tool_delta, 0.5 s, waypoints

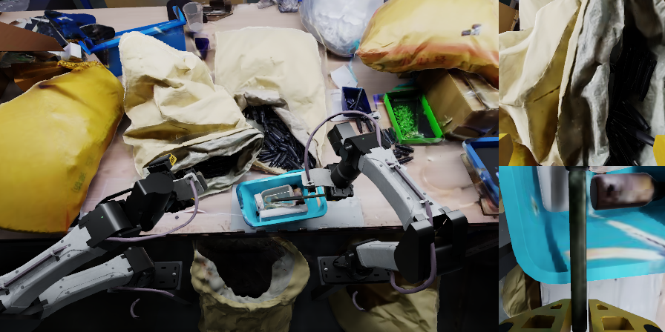R 216 791 361, -17 99 -3, -5 2 100, 8. L -191 679 365, 24 50 83, 40 73 -55, 84. Camera 926, -2 87 50, 100 2 0

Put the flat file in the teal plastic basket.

R535515487495501489492 L500501500500500500499
